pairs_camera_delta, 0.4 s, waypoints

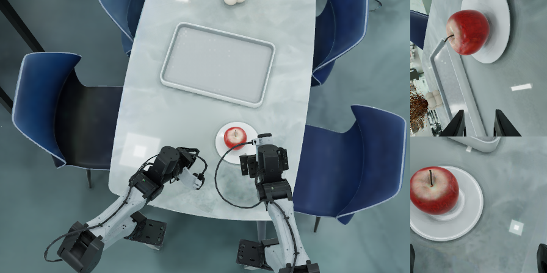R 179 56 1392, -2 -40 92, 99 -15 -5, 98. L -36 58 1419, 59 -34 73, -43 64 64, 25. Camera 1499, 0 -32 -95

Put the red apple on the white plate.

done
